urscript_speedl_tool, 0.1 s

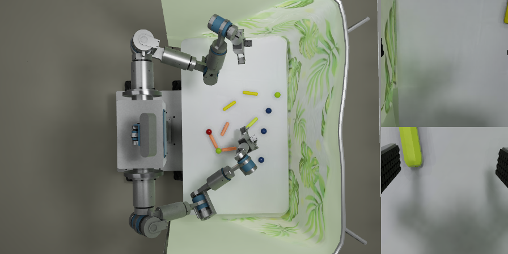R 382 1929 -40, 33 91 25, 53 4 -85, 74. L 289 1658 363, 28 96 2, 4 2 -100, 92. Camera 1991, 2 100 0, 100 -2 0

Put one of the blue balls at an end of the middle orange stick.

speedl(in_tool([0.153, 0.079, 0.048, 0.03, 0.19, -0.23]), a=5) # right
rq_move(49) # right
speedl(in_tool([0.000, 0.000, 0.000, 0.00, 0.00, 0.00]), a=5) # left
rq_move(3) # left
